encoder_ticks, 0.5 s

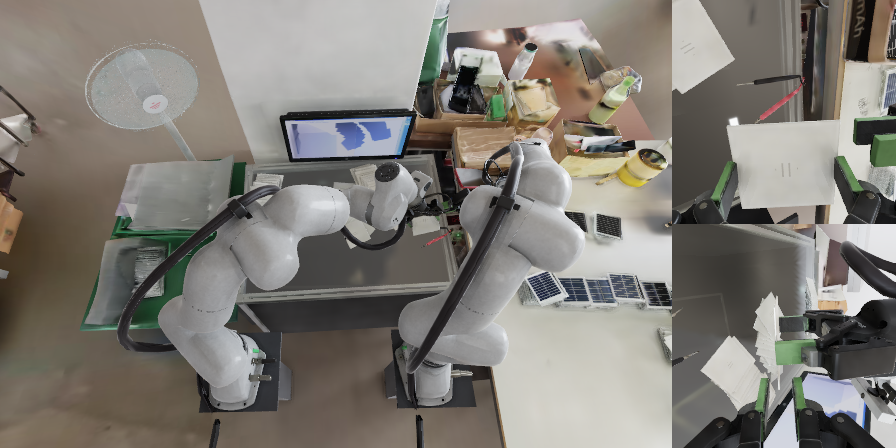R joints -17 16 -21 -122 48 85 122, 428 -392 203, -1 88 -47, 0 47 88, 25. L joints -43 29 -14 -104 -20 155 -36, 400 -328 162, 2 -47 -88, 1 -88 47, 89. Camera -166 -30 1246, 46 0 -89, -2 -100 -1
1856,2226,1807,657,2589,3020,3435,25,1561,2383,1890,863,1816,3814,1640,89

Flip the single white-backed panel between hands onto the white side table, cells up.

1865,2228,1828,631,2600,3053,3432,25,1561,2385,1889,864,1816,3815,1640,79
